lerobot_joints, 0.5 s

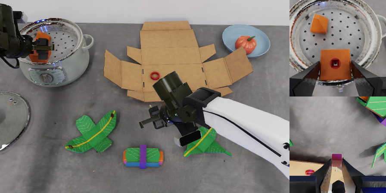R joints 37 100 73 -33 2 -166, 352 -41 85, 38 27 -89, -43 90 9, 16. L joints 5 114 103 -40 6 6, 534 332 167, 62 -6 -78, -7 -100 2, 50. Camera 1 9 689, 57 -1 -82, -1 -100 1
{"right_j1.pos": 37.0, "right_j2.pos": 100.3, "right_j3.pos": 73.3, "right_j4.pos": -33.0, "right_j5.pos": 2.4, "right_j6.pos": -165.9, "right_grip.pos": 18, "left_j1.pos": 5.4, "left_j2.pos": 113.7, "left_j3.pos": 103.5, "left_j4.pos": -39.6, "left_j5.pos": 6.1, "left_j6.pos": 6.4, "left_grip.pos": 56}

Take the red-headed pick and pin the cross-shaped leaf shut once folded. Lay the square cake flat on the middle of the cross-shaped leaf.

{"right_j1.pos": 34.5, "right_j2.pos": 98.8, "right_j3.pos": 73.6, "right_j4.pos": -35.8, "right_j5.pos": -5.0, "right_j6.pos": -155.0, "right_grip.pos": 0, "left_j1.pos": 2.9, "left_j2.pos": 101.2, "left_j3.pos": 88.5, "left_j4.pos": -36.9, "left_j5.pos": 13.7, "left_j6.pos": 17.1, "left_grip.pos": 7}
